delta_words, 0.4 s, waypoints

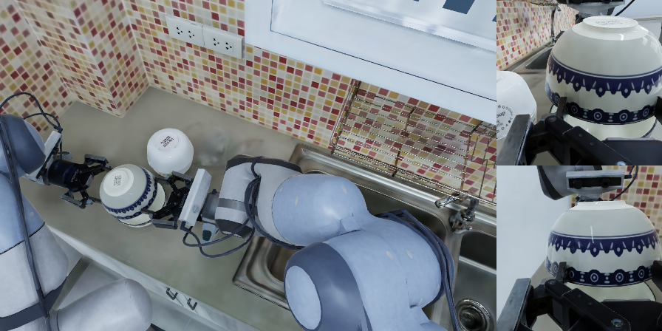R -265 821 420, -96 10 27, 26 -7 96, 88. L -377 839 452, 96 8 -26, -27 8 -96, 88. Camera 962, 0 85 53, 100 0 0

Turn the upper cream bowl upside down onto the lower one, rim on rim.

R left 35 down 20 near 13 tipnear 4 ccw 4 tipleft 2 L right 31 down 6 away 5 tipnear 5 ccw 1 close 1
